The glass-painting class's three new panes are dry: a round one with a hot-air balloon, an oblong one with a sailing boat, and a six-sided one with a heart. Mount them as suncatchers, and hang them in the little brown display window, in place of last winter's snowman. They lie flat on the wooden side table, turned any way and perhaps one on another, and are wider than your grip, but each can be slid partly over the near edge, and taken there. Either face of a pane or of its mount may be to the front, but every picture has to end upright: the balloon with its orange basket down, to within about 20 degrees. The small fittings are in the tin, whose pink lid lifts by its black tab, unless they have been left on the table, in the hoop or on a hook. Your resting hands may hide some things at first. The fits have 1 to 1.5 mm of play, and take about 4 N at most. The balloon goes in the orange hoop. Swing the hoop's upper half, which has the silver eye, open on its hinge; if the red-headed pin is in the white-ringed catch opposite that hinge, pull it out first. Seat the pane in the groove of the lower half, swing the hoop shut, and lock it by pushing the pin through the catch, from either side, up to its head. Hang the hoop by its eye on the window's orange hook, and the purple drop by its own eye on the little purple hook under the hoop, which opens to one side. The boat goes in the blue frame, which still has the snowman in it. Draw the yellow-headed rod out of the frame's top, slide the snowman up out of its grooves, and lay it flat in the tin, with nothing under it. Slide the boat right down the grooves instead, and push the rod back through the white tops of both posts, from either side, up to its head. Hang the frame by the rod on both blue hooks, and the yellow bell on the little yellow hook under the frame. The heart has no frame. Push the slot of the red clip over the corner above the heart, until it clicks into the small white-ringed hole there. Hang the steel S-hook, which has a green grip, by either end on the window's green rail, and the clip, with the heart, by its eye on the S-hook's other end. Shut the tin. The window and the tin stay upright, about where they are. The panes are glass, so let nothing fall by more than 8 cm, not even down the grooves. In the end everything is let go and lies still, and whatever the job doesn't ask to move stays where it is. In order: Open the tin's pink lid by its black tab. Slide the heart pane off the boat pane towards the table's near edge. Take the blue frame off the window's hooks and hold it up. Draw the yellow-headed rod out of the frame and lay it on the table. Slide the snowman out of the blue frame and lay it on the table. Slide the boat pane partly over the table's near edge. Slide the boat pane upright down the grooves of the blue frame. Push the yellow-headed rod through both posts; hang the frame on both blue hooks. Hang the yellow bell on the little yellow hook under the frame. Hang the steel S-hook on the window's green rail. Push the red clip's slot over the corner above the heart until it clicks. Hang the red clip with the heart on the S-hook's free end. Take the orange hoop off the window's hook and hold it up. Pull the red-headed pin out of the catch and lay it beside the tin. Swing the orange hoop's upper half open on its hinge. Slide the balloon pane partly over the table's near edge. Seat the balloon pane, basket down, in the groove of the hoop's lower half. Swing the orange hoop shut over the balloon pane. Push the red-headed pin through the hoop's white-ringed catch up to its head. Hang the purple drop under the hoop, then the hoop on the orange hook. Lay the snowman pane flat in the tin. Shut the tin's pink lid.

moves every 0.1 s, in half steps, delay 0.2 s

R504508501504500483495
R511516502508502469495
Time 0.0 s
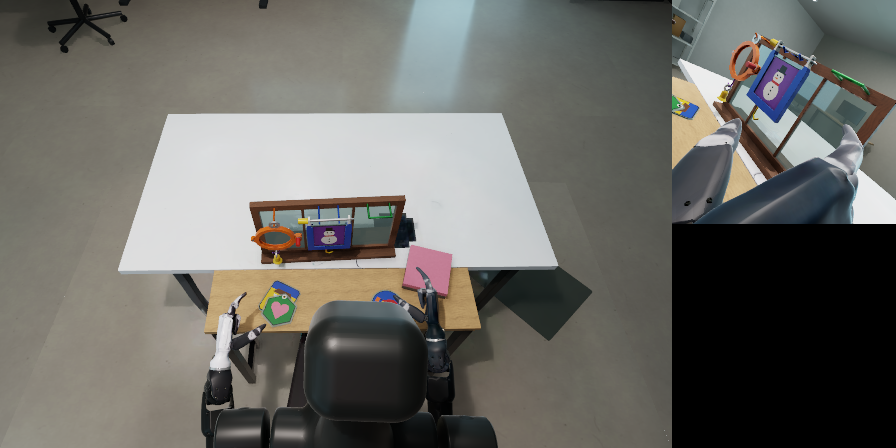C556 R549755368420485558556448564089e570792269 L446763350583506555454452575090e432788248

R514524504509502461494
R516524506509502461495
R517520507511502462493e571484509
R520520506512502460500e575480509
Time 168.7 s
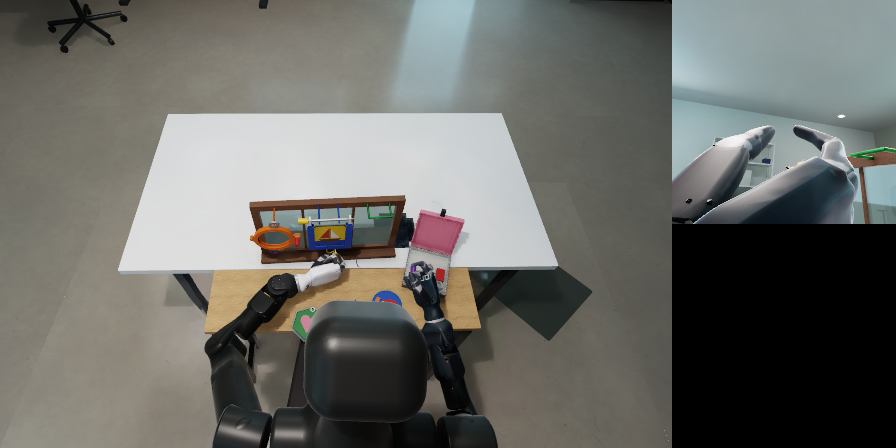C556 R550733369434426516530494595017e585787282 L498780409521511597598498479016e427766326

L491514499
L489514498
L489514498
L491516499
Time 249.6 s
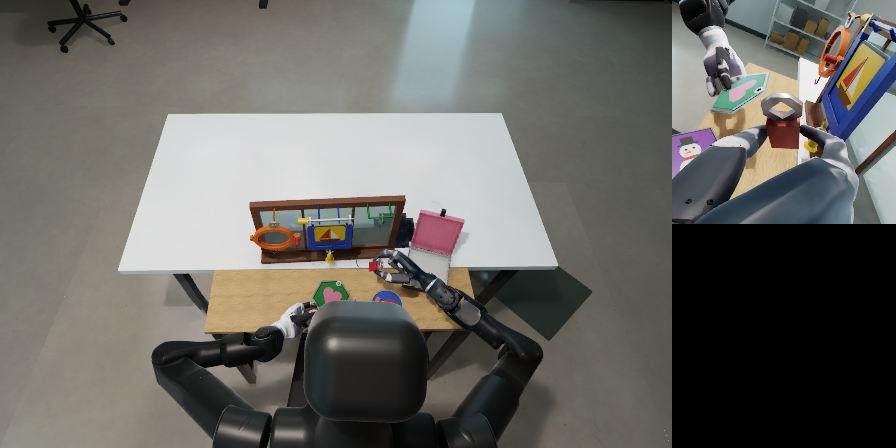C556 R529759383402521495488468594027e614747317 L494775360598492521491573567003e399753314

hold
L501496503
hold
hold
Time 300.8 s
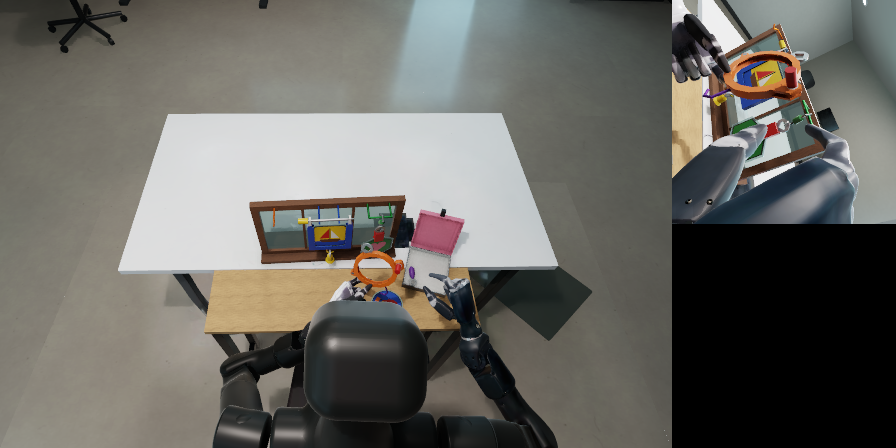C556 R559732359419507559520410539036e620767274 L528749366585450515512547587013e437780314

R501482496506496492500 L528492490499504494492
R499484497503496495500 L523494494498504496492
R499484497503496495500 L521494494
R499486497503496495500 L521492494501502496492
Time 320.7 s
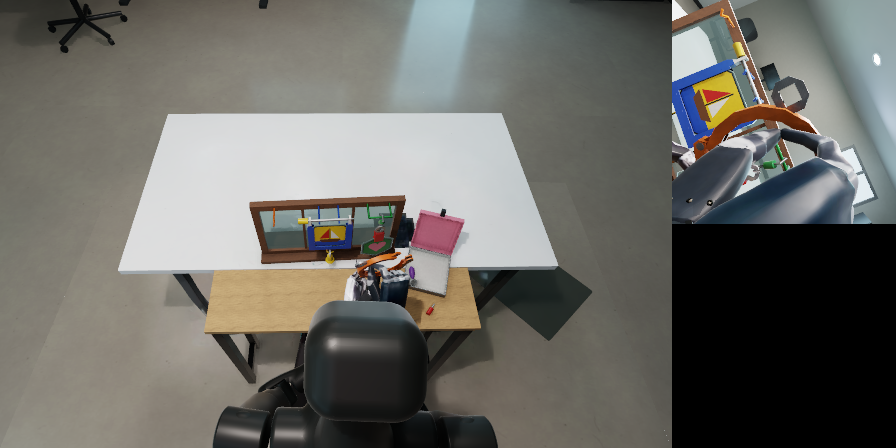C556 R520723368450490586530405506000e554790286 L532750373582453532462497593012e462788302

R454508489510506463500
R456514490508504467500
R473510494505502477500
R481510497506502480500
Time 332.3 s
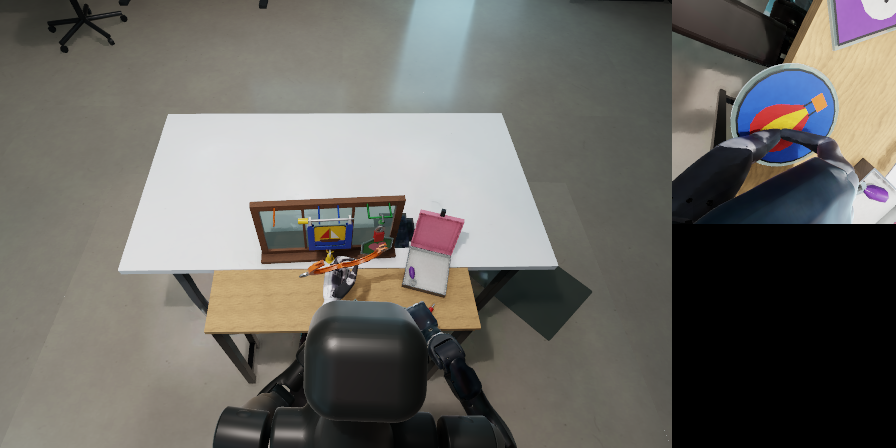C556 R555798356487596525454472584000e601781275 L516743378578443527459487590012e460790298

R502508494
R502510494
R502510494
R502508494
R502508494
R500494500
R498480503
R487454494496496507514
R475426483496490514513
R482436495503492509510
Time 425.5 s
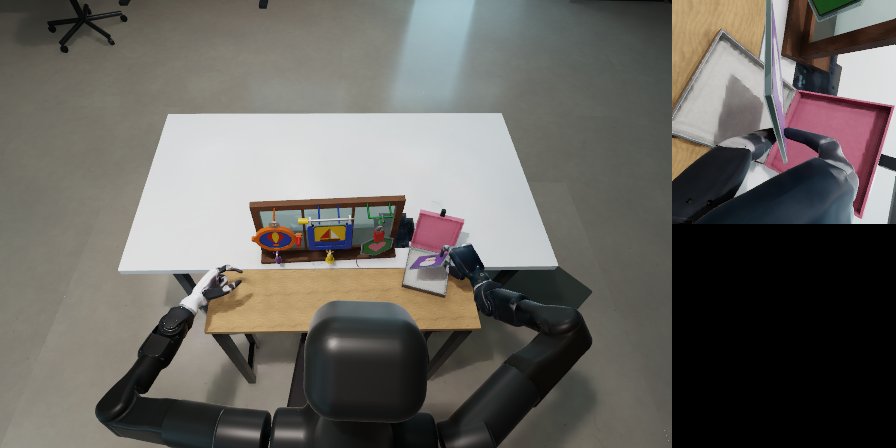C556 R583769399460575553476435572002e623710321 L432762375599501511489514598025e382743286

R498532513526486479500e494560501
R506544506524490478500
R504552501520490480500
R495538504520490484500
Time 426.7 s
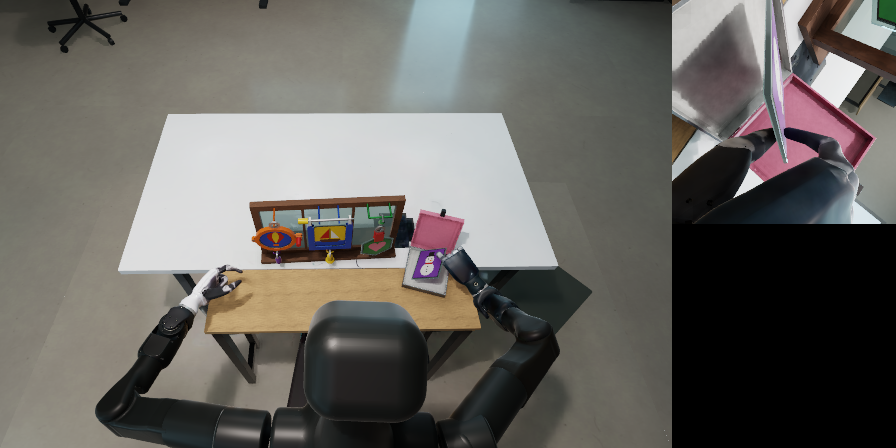C556 R583776405466556576441424529002e618731322 L432762375599501511489514598025e382743286

R504520493
R499508497
hold
hold
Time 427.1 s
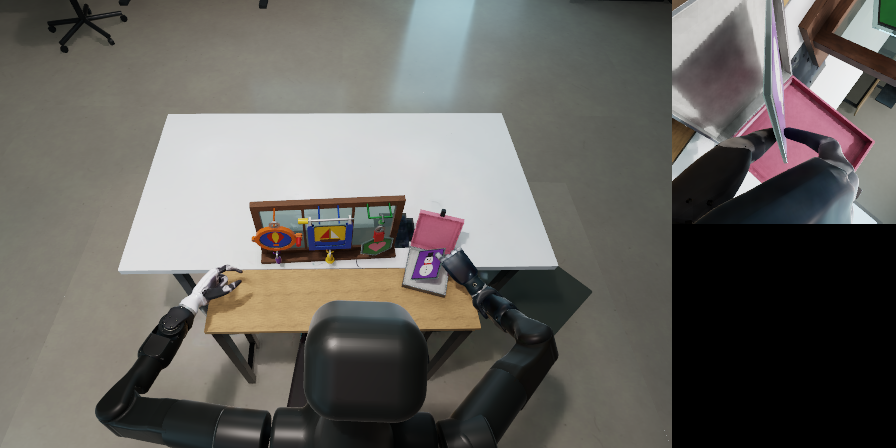C556 R583778404467557575441425531002e619733321 L432761375599501511489514598025e382743286

hold
hold
R496506502
R494510506497502501500
R491514506
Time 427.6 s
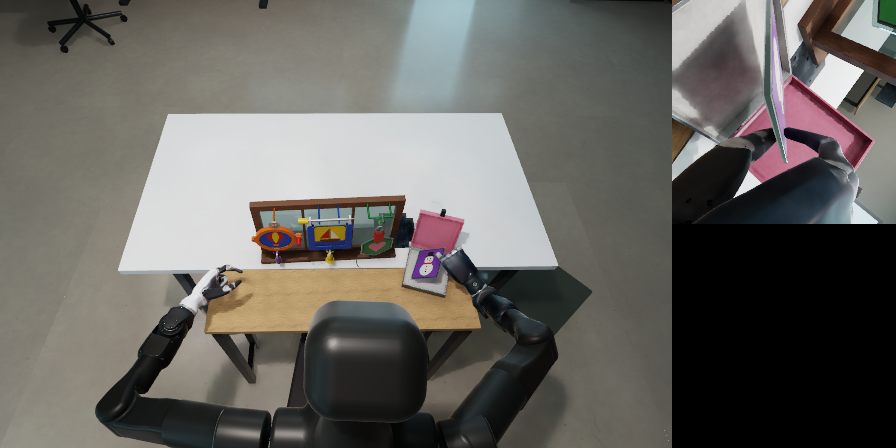C556 R583778405467557575441425531002e618733321 L432761375599501511489514598025e382743286

R491514506e496524492
R493514507497502501500e498528489
R500500500500500500500
R500500500
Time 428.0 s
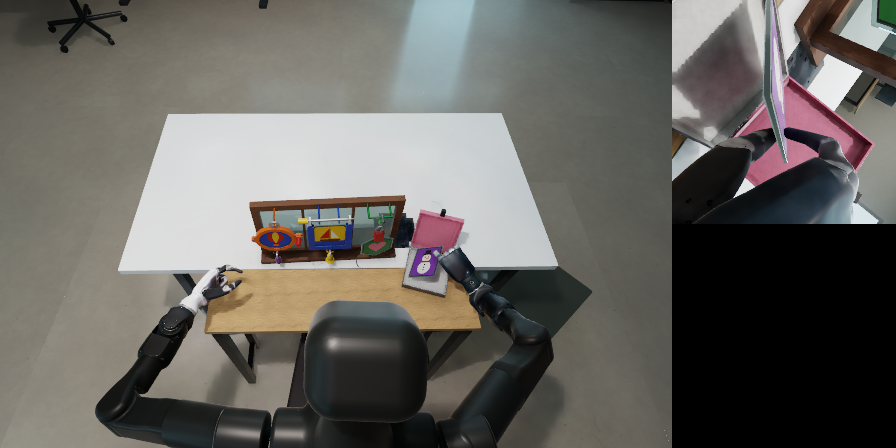C556 R581778407468556576442425532002e617735321 L432761375599501511489514598025e382743286

R501492506
R501492506
R498492503
R498492503
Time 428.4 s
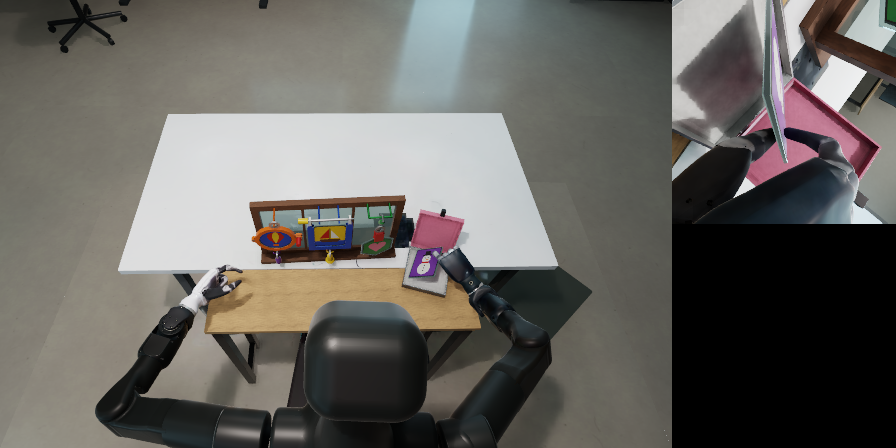C556 R582780407468558575442426533002e617737321 L432761375599501511489514598025e382743286

R495498504502502501500
R495504504499502502500
R496506502
R494510501
R497514501497502501500e498522489
R497512501e499524487
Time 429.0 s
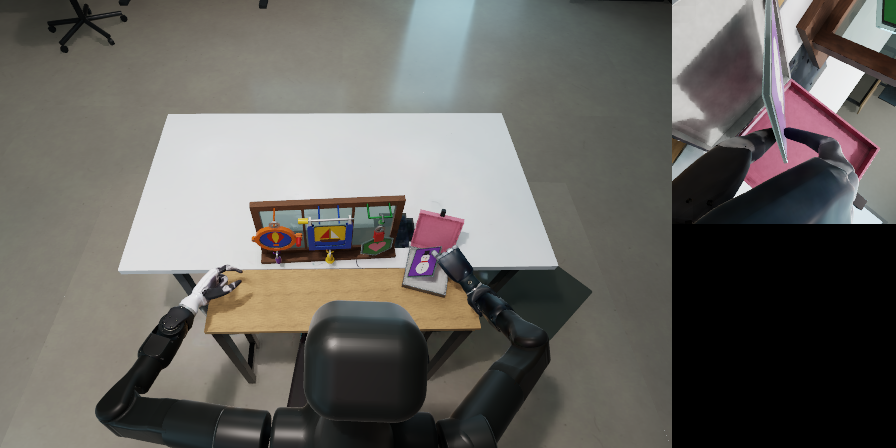C556 R581780407468558575442425533002e617738321 L432761375599501511489514598025e382743286

R500526493494502501500
R502534489494502498500
R501522496
R499516497
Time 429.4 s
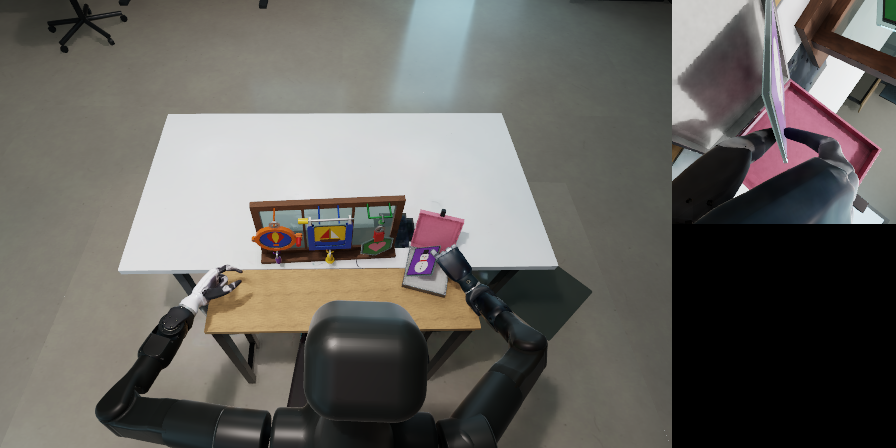C556 R580782408468558575443425534002e616740320 L432761375599501511489514598025e382743286

R501512498
R501508498e499512494
R500504500e500510493
R501510496
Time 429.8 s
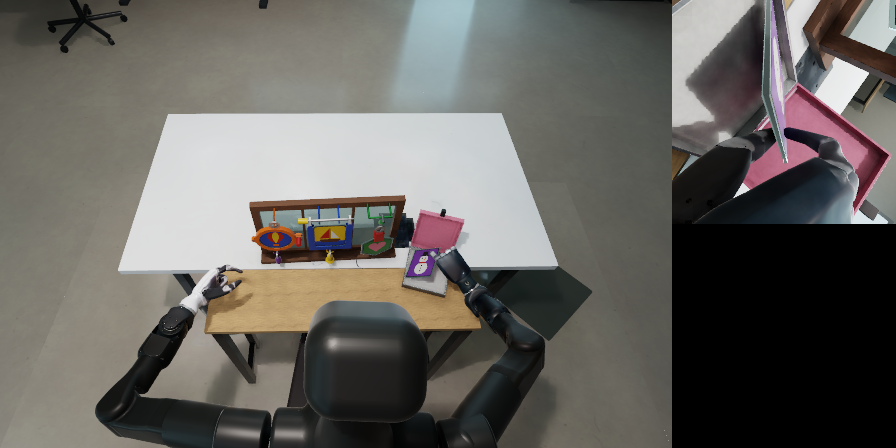C556 R580783408469558575443425534002e616742320 L432761375599501511489514598025e382743286

R499512494
R499506497
hold
hold
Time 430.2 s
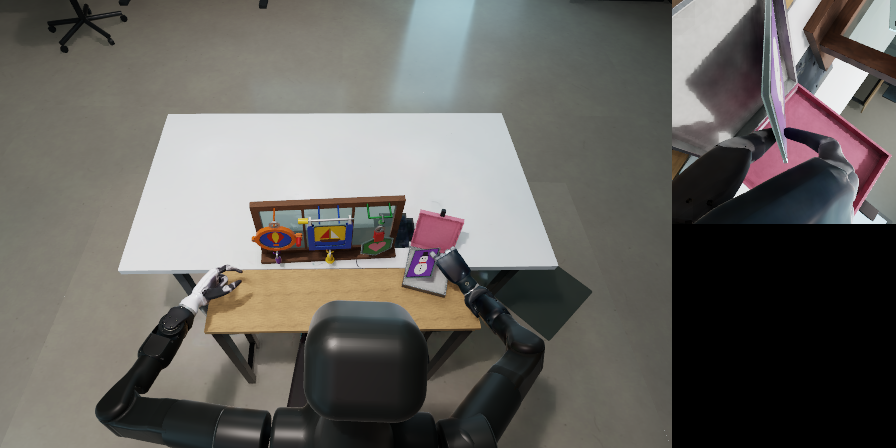C556 R580784408469558575443425534002e616743319 L432761375599501511489514598025e382743286

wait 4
R501502498
R503506495
R502506497500500500514
R501504498500500500509
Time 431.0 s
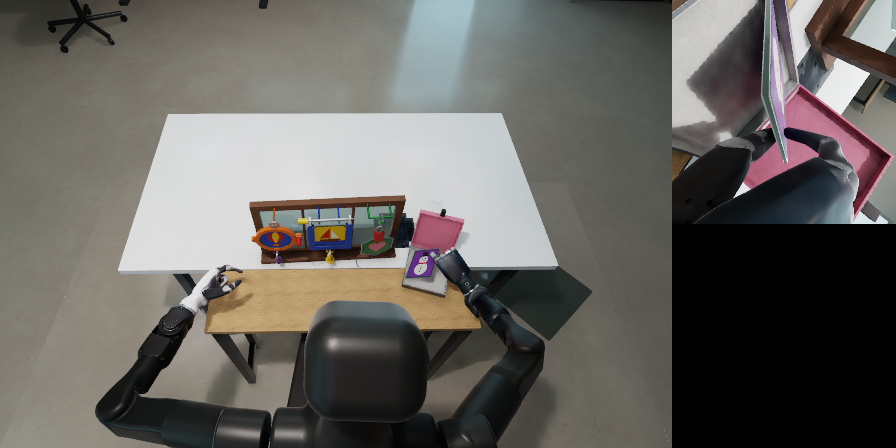C556 R581785407469559575443426535002e616743319 L432761375599501511489514598025e382743286

hold
hold
hold
hold
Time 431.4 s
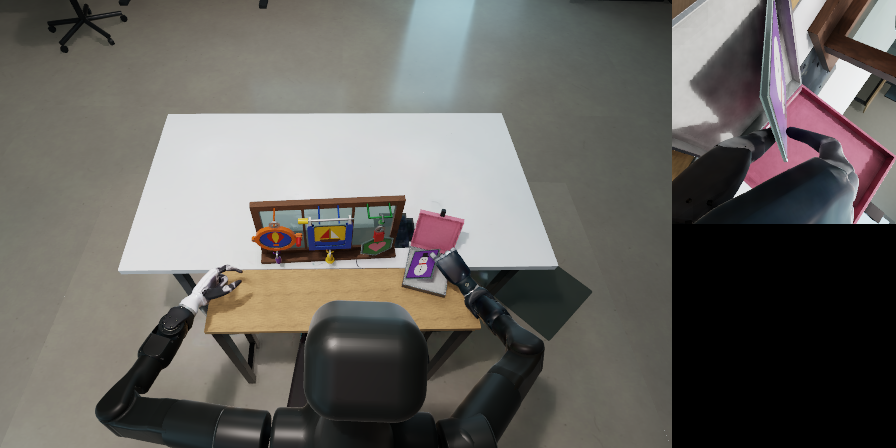C556 R581785407469559575443426535006e616743319 L432761375599501511489514598025e382743286

R507506497498498496500
R511512495496500492500
R515514496495500489506
R515516496494500487506e507502490
R518514498494502484506e509498489
R521520494492502483505
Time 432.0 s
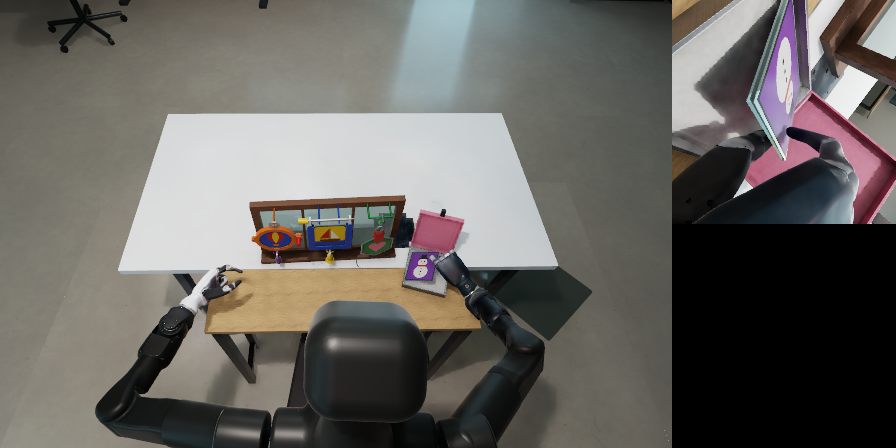C556 R581788406472563573438431536007e616743318 L432761375599501511489514598025e382743286

R521516490492500483500
R523502494496502485500
R525494495498502492500
R528490494
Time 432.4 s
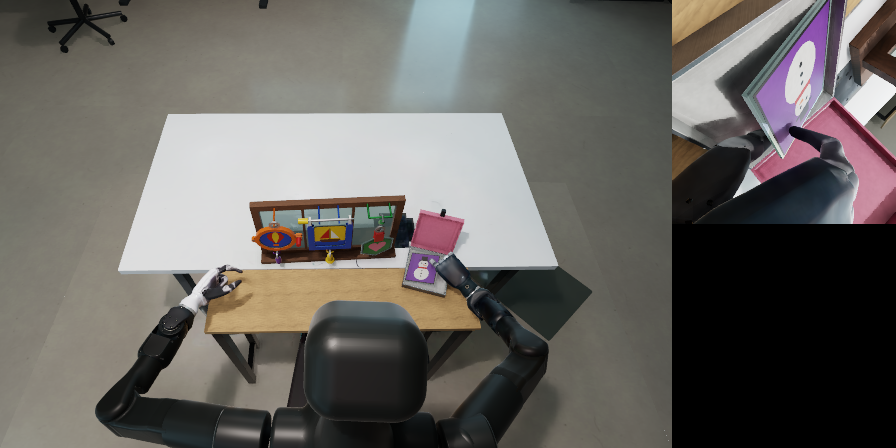C556 R584792404479569569431439540010e618742317 L432761375599501511489514598025e382743286

R529492493
R527494489
R524490485
R524486482
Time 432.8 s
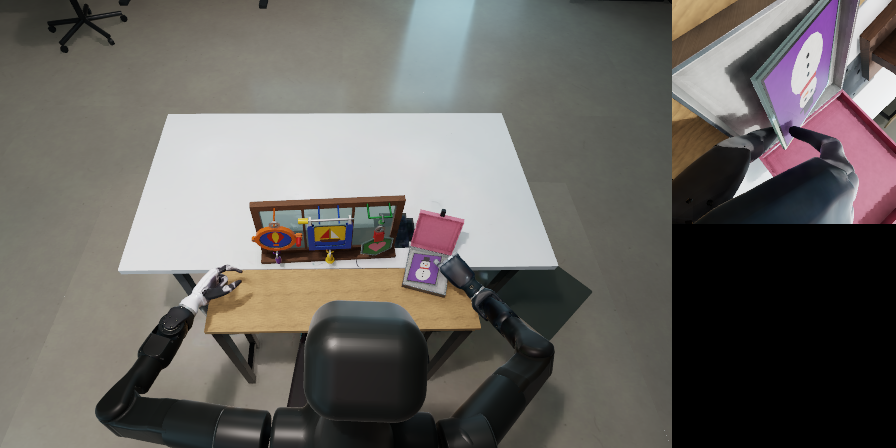C556 R588790403480569569431440540010e620740315 L432761375599501511489514598025e382743286

R523472479502502501509
R526462479502502504509
R529442481505502511512
R534430484507502514509
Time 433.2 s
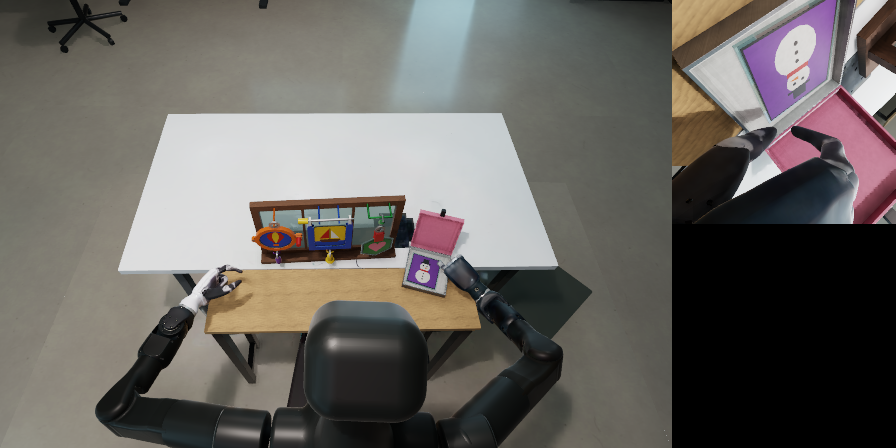C556 R589786400478568569431438539016e624737312 L432761375599501511489514598026e382743286

R527452489505502511506
R519482493e512496482
R509498497
R504508493
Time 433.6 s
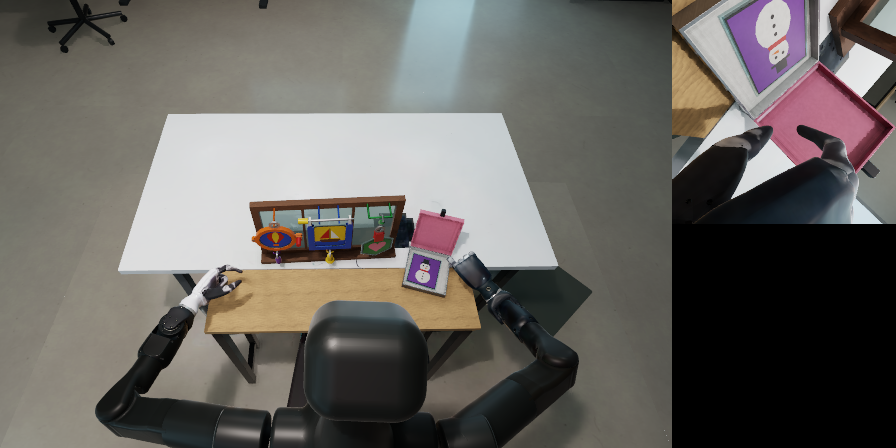C556 R594776399474563573437432537022e628733309 L432761375599501511489514598026e382743286

R503510495
R502504497
hold
hold
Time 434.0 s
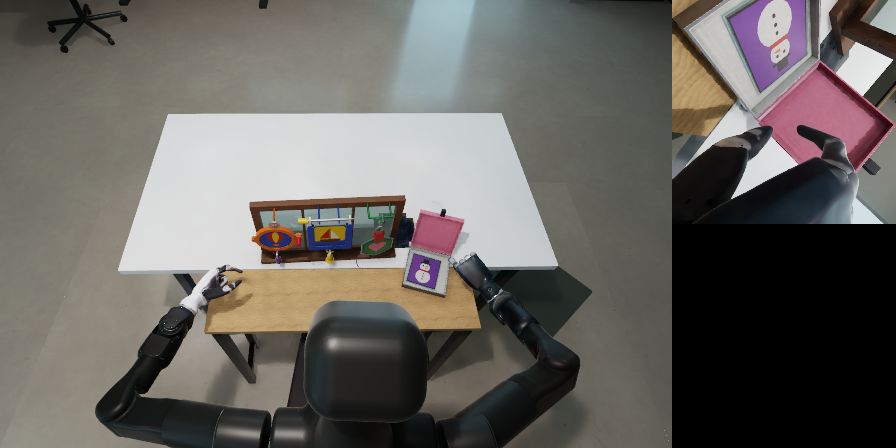C556 R594777398474564572437432537022e628734308 L432761375599501511489514598026e382743286

hold
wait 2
R496484514506502484500
R488470528510502471500
R483450537515500467500
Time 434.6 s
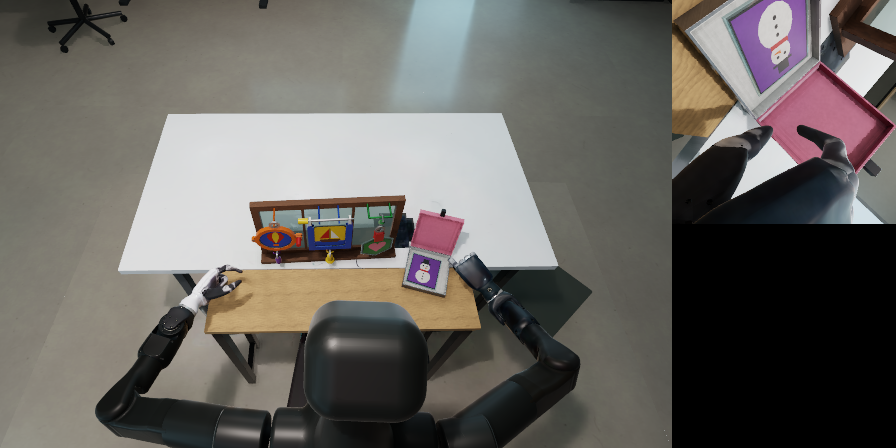C556 R594778398477566572434435538022e628733308 L432761375599501511489514598026e382743286

R481436543518498466500
R481436543516498465500
R478438543515500467500
R477434545517500468505
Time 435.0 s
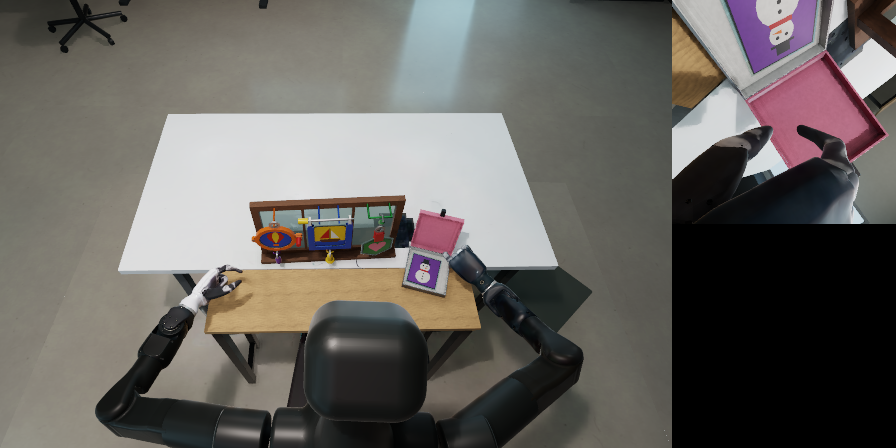C556 R591772404493564576420451534023e628727311 L432761375599501511489514598026e382743286

R476436544518498466505
R476436544518498466505e486476524
R474436543517500468500e486480524
R472446539514500468500
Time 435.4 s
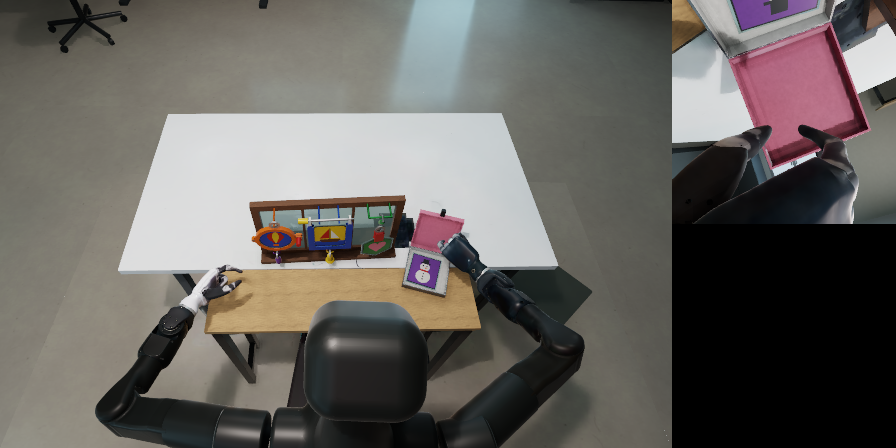C556 R590762411510556582410470531025e626721316 L432761375599501511489514598026e382743286

R468454537513498466500
R467446543515496467500
R466440547517496468500
R474460543512498479500e473494530
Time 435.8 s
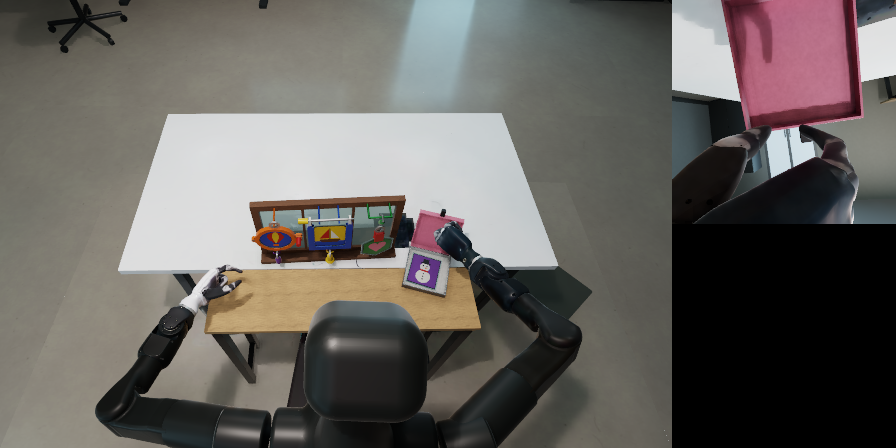C556 R587755417523545586405490531026e623718320 L432761375599501511489514598026e382743286

R484478535507498493500e478508522
R492502523
R494514516498498496500
R493508517
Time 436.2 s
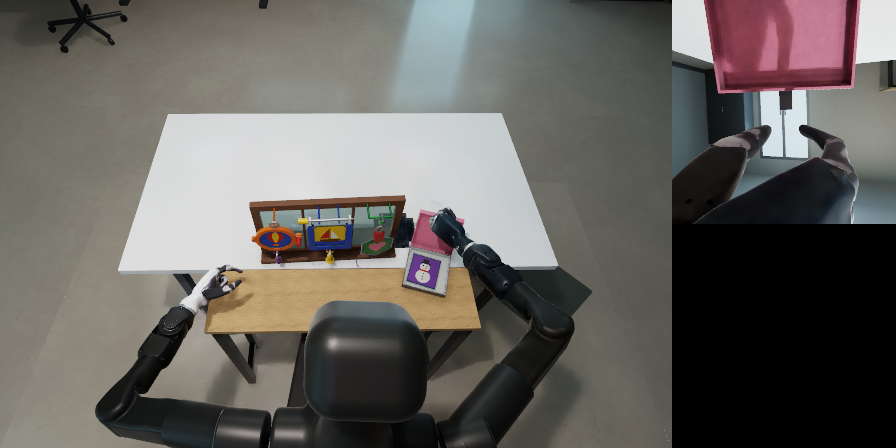C556 R585749424527538589405497530026e620716324 L432761375599501511489514598026e382743286

R493504517501498496500
R493502517
R489500512
R490498508
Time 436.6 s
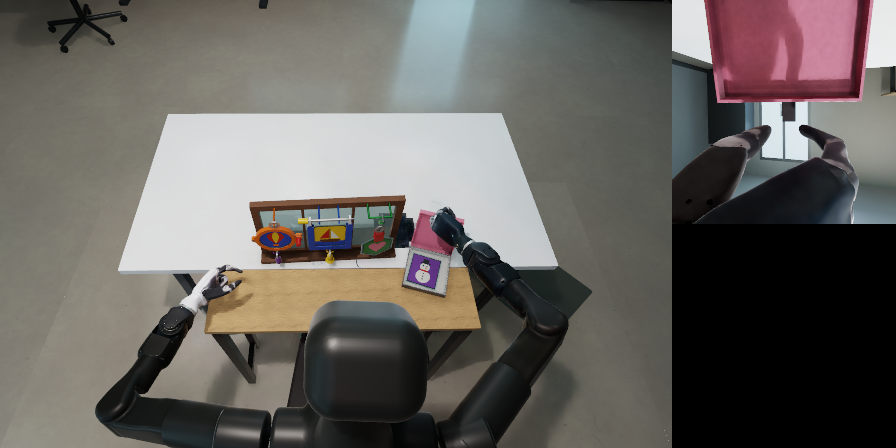C556 R586751426528538588405499531026e618717326 L432761375599501511489514598026e382743286

R491498503
R492498502
R492498502
R493498503
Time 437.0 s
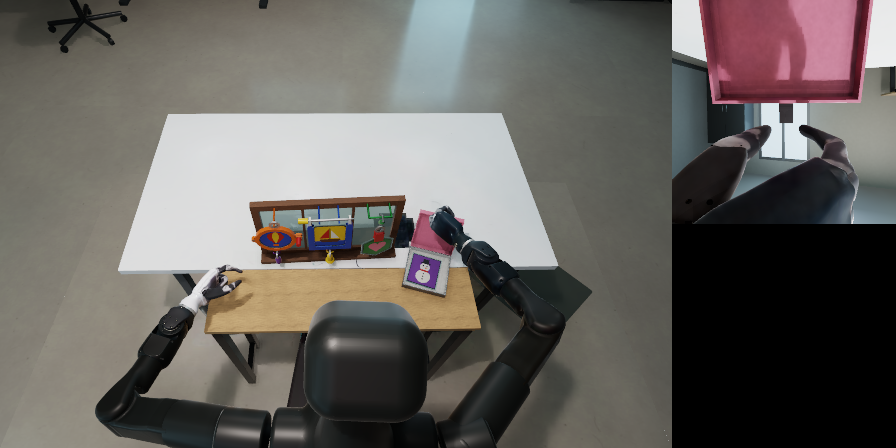C556 R586751427528538588405499530026e617717327 L432761375599501511489514598026e382743286

R494498501
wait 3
R502504511
R505508518
R506510521
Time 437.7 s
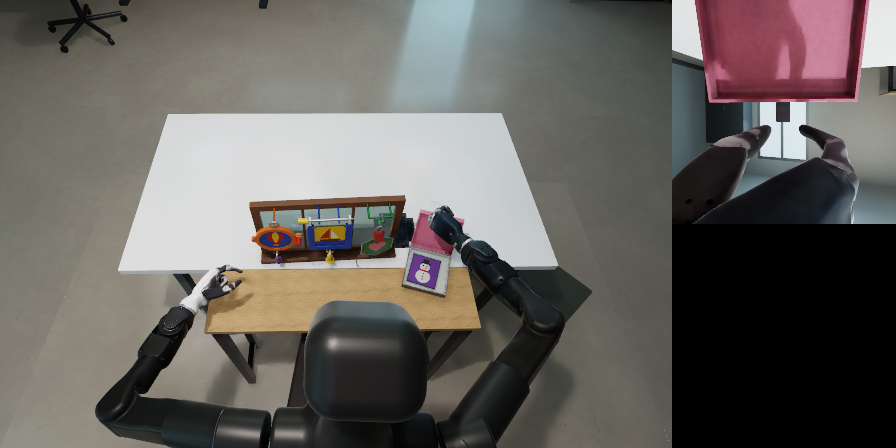C556 R585751428527537589404499530026e616718328 L432761375599501511489514598026e382743286

R501510517
R500508514
R500508514
R502506516
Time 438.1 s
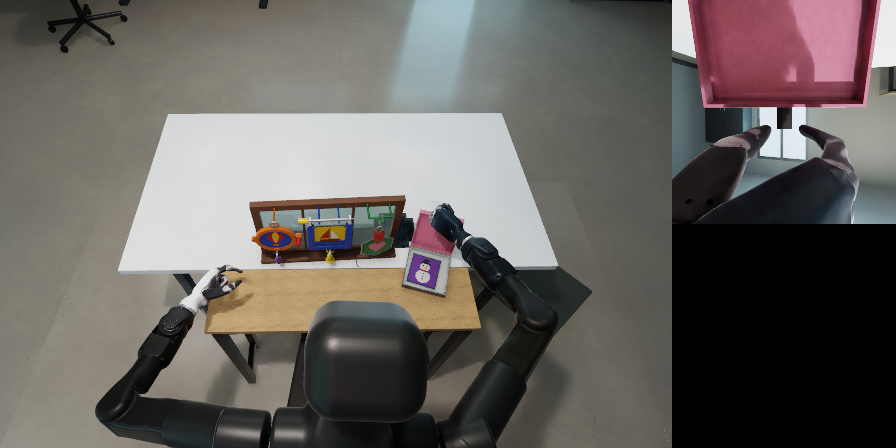C556 R587753431527537589405500530026e614719330 L432761375599501511489514598026e382743286

R503506514
R499504509
R498504503
hold
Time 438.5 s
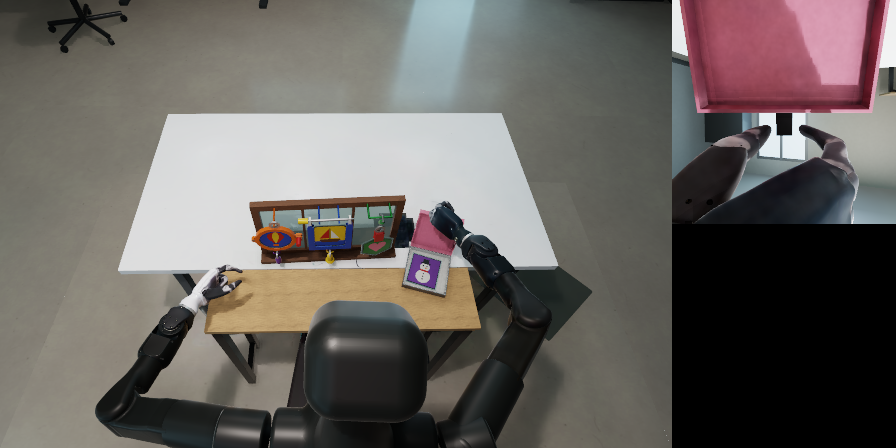C556 R587754434528537589405500530026e612720331 L432761375599501511489514598026e382743286

hold
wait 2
R501504498500500500495
R503506495500500500495
R503506495500500500489
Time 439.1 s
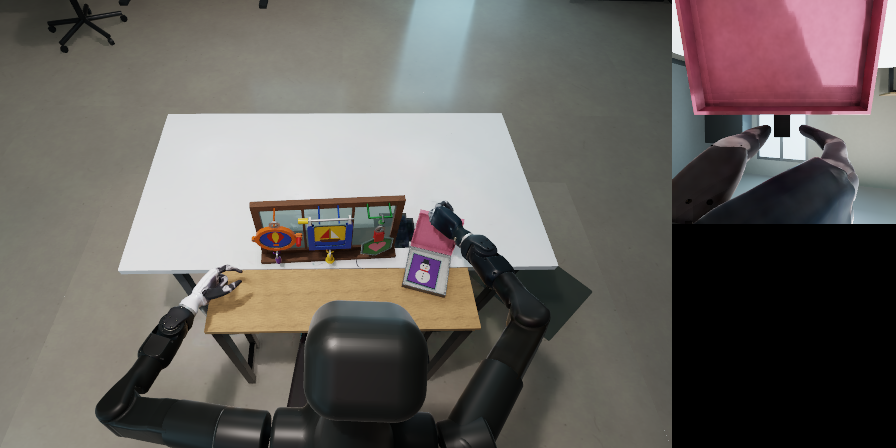C556 R587754434527537589404500530026e612720331 L432761375599501511489514598026e382743286

R504506498500500500490
R502504497500500500491
R502506497500500500495
R504504498
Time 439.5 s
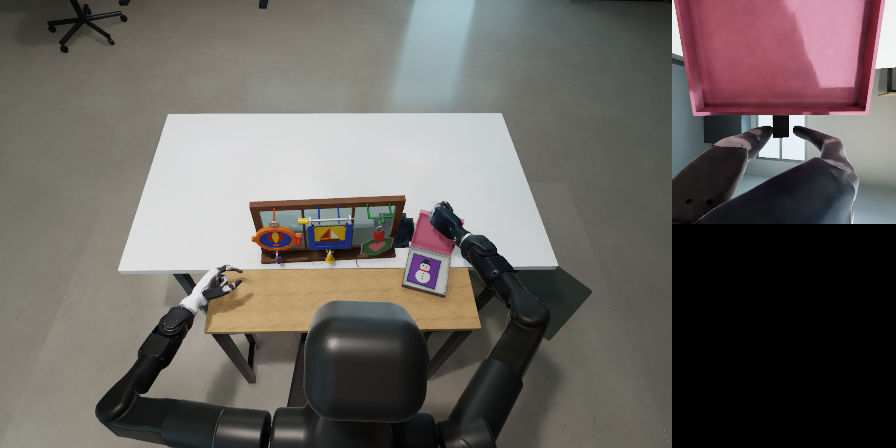C556 R587754434527537589404499529015e612720331 L432761375599501511489514598026e382743286

R503504499
R503502499
R501504498
hold
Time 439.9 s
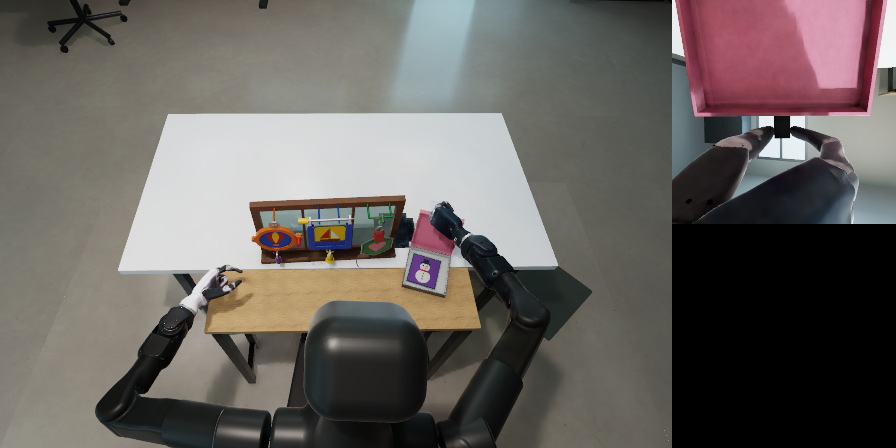C556 R587754434527537589404499529013e612720331 L432761375599501511489514598026e382743286

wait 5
R498498492
R495494482
R487492465501500498500
R485490454
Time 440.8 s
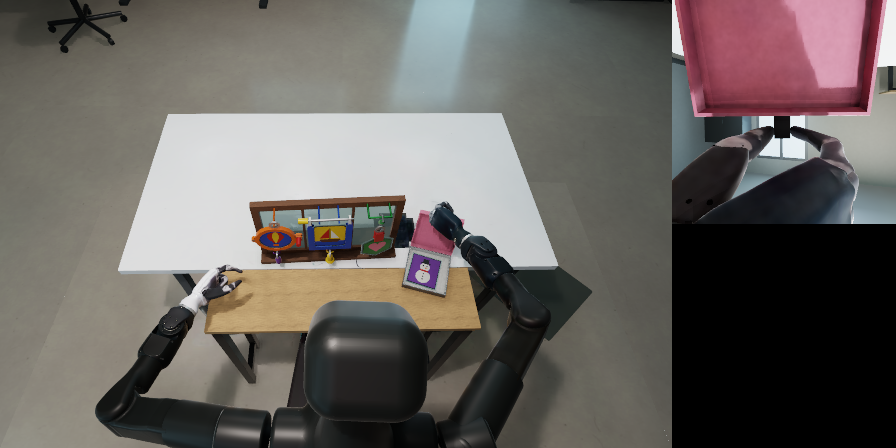C556 R587754432527537589405499530013e614720330 L432761375599501511489514598026e382743286

R484490441502498501500
R484492434
R483498428503498499500
R480504425e538514453
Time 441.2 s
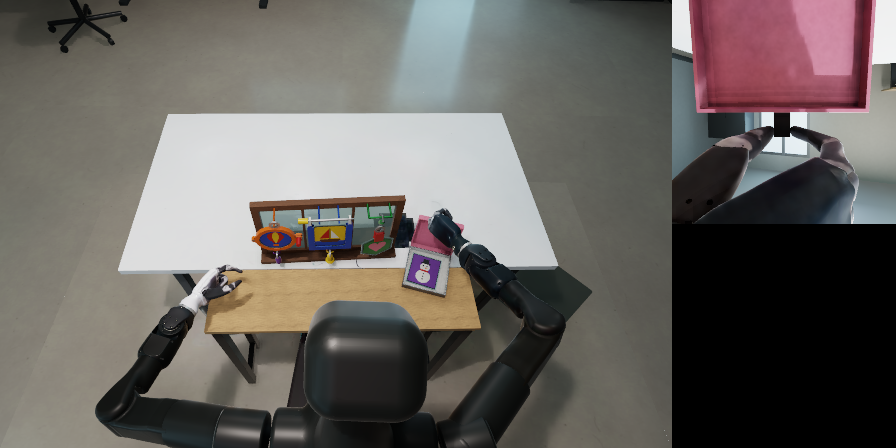C556 R584752423529535589405499531013e619719324 L432761375599501511489514598026e382743286

R479512424e534526453
R480528422500498500500
R479534424
R478538425501498503500
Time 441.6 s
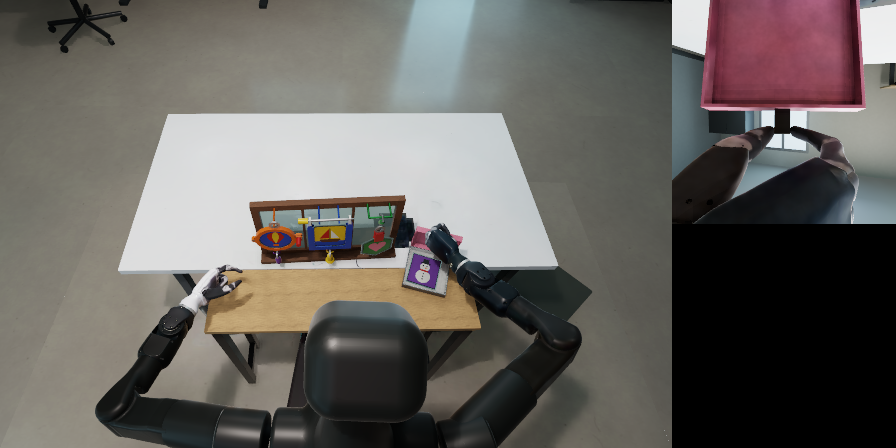C556 R580753410529532590405500531013e625721317 L432761375599501511489514598026e382743286

R477546430e515548459
R479552431499498502500e512560457
R479570431
R478574435496498502500
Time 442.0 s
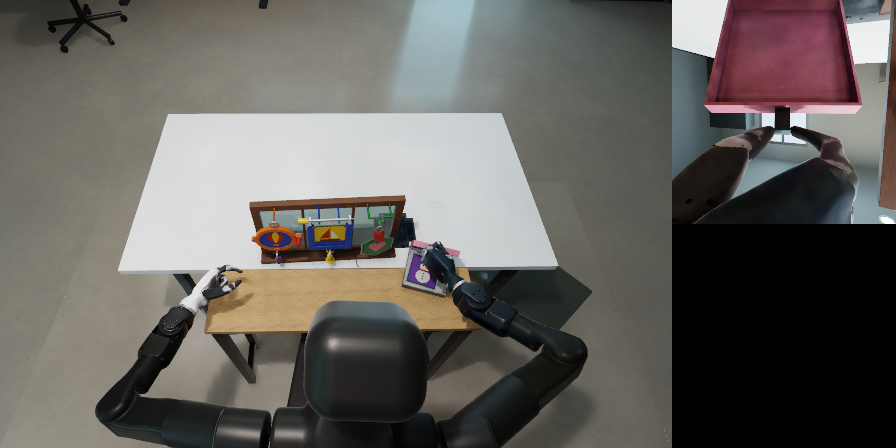C556 R577758398529528592405500530013e628727311 L432761375599501511489514598026e382743286

R478580442
R479588445494498501500e491584456
R482594452493500500500e485594450
R481612449490500501500
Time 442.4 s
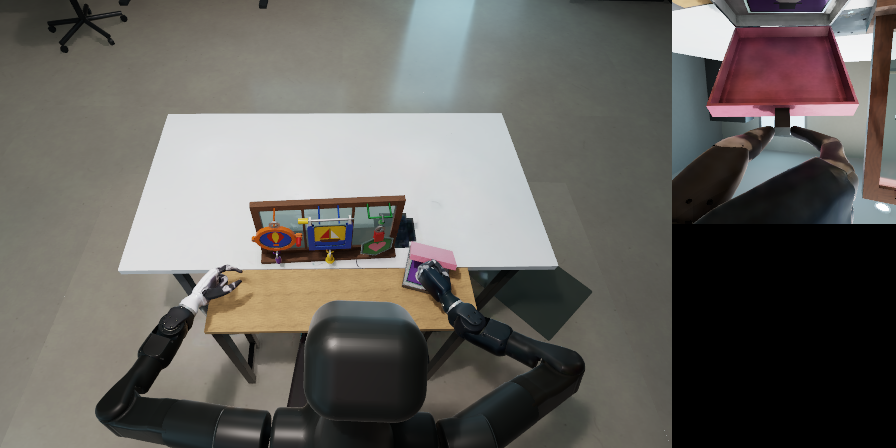C556 R575764390529523593405498530013e629736304 L432761375599501511489514598026e382743286

R483596460484498502500
R490584472486500500500
R499560487e481558468
R500544493e480556465
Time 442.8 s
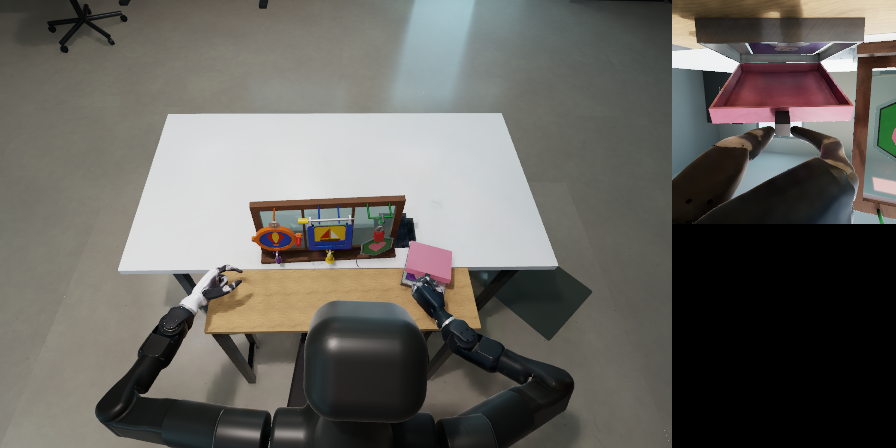C556 R571778383526525593404499528014e627748298 L432761375599501511489514598026e382743286

R499554487494504501500
R501552488
R502540494
R504528498e484534477
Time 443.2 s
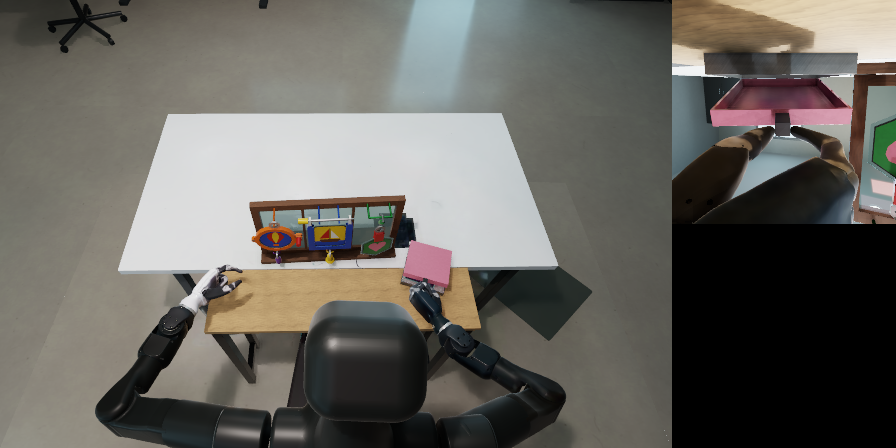C556 R571784382527525593404499528013e624755294 L432761375599501511489514598026e382743286

R504522501e483536475
R503530495500502500500
R502528497
R503524499
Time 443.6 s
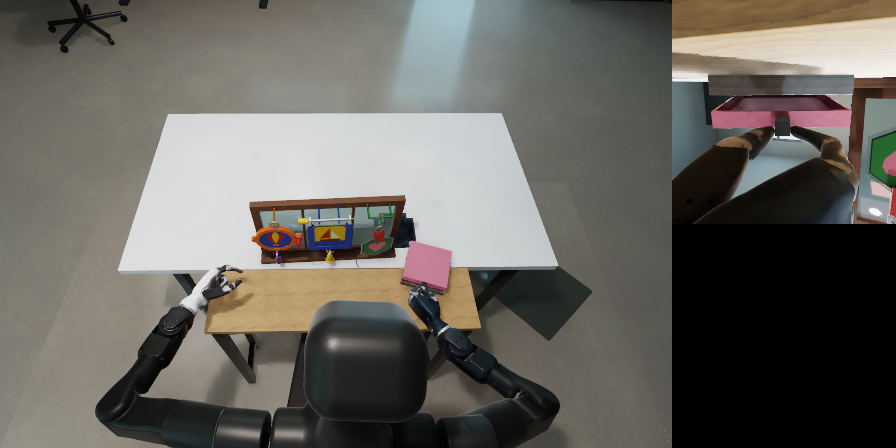C556 R571788381527525593404499528013e622760291 L432761375599501511489514598026e382743286

R503516502
R503510502e490518486
R503504502e492516487
R503504499
